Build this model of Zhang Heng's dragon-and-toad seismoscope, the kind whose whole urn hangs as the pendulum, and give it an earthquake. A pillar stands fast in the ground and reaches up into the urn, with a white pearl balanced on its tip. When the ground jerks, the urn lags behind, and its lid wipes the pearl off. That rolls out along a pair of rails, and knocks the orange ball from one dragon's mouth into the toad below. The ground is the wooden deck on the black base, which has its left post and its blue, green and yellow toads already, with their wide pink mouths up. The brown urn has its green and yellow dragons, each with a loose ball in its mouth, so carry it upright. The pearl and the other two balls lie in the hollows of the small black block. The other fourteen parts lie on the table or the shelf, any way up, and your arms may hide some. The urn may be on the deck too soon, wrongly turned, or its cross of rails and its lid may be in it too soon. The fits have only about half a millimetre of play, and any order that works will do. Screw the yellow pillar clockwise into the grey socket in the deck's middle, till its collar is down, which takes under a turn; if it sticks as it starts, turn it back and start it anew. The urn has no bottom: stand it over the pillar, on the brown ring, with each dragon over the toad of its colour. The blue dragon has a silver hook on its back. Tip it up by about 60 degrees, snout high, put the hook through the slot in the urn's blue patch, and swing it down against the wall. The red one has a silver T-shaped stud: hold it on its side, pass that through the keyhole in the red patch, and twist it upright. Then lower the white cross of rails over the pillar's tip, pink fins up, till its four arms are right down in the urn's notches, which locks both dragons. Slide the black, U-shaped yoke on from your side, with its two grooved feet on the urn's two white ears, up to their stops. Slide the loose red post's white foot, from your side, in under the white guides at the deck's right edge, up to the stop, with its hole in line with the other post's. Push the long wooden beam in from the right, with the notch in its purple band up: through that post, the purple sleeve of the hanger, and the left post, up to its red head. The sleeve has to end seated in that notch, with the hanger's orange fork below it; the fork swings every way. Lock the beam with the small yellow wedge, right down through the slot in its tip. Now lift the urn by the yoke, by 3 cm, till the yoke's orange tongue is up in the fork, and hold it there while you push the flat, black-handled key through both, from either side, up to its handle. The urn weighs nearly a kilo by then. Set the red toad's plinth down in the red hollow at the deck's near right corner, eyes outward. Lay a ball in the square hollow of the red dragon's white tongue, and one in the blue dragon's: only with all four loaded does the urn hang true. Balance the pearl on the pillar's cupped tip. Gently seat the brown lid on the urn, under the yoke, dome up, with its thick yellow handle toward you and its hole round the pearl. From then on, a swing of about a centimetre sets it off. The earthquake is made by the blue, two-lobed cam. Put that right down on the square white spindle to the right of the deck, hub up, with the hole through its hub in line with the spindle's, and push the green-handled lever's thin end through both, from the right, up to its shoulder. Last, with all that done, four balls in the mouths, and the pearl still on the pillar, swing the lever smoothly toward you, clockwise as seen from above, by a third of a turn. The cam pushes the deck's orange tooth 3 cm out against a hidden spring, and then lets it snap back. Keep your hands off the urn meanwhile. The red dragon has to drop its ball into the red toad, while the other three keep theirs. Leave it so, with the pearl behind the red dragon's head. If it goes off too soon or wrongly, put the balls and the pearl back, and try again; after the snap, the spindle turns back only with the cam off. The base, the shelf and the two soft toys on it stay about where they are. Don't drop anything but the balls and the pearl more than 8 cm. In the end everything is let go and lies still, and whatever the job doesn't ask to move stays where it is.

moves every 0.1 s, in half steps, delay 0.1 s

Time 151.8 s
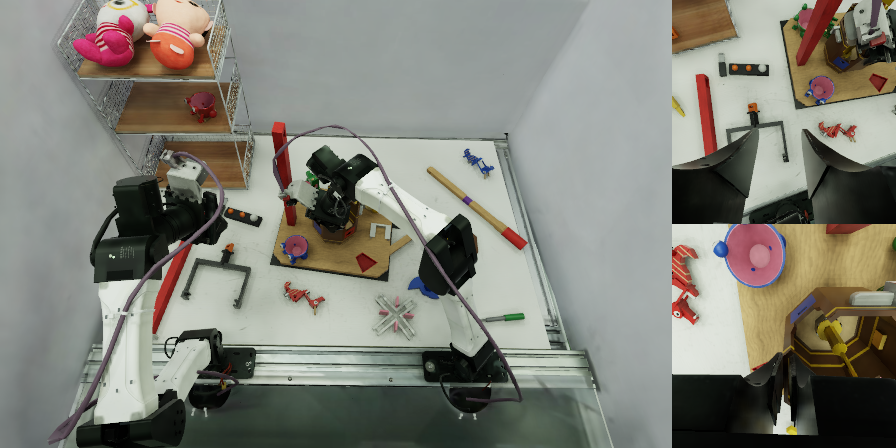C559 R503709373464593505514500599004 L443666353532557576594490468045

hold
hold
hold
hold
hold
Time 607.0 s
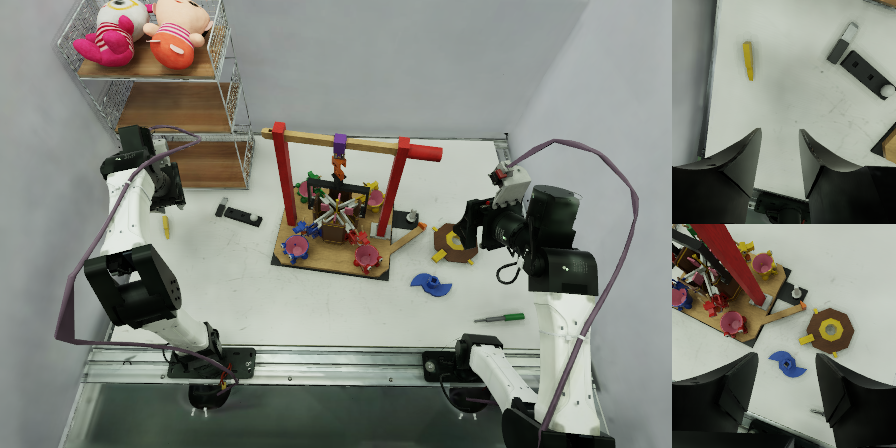C559 R576664352472555578595506530060 L399701382486592537596504528040

R497508495495498503500 L407586534477508487500
R499506496 L424580543484506489500
R499504498 L456570546494506492500
L478558548499506496500
L492534543
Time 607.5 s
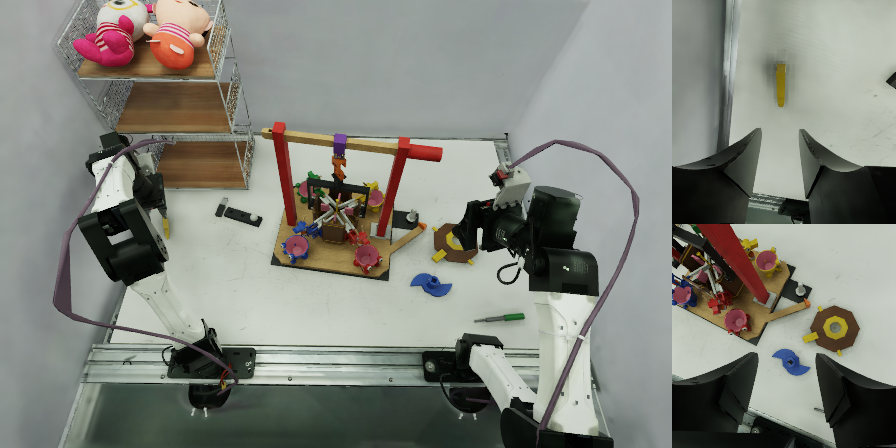C559 R576665351470556577595509531060 L385720387493597522596501526040

L494518542506502500500
L494500536508502500500
L494492527508502500500
L498492522508502500500
L499492518506502500500
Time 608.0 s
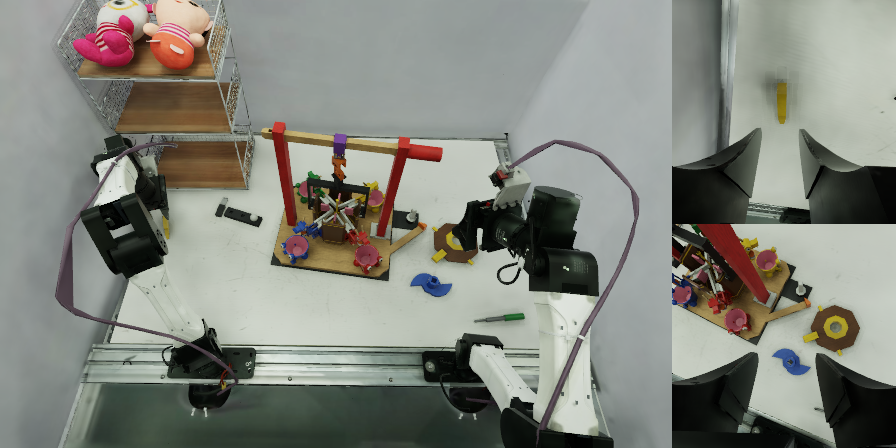C559 R576665351470556577595509531060 L384723389493597522597501526040

L499492518506502500500
L501492517506502500500
L500494515
L501496511
L502498507
